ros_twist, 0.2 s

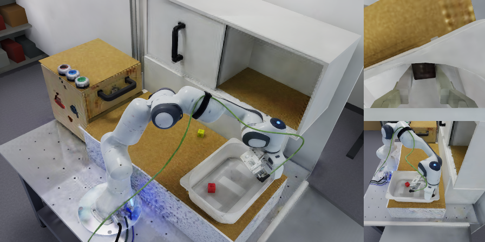R 470 -476 31, 0 1 -100, -39 -92 0, 33. Camera -558 -834 1202, 58 49 -65, 68 -73 6

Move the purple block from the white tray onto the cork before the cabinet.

twist: {linear: {x: 0.002, y: -0.001, z: 0.099}, angular: {x: 0.00, y: 0.00, z: 0.00}}
gripper: {position: 0.000}
